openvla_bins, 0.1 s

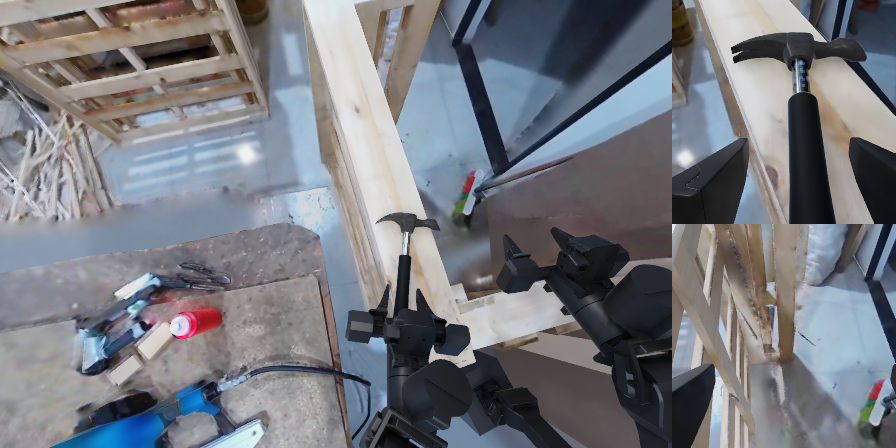R 347 24 517, -13 -68 73, 99 -14 5, 86. L 118 123 515, 12 -71 69, 99 12 -4, 50. Camera 856, 0 -24 -97

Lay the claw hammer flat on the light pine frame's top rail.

128 128 128 128 128 128 255 123 136 121 128 128 128 148
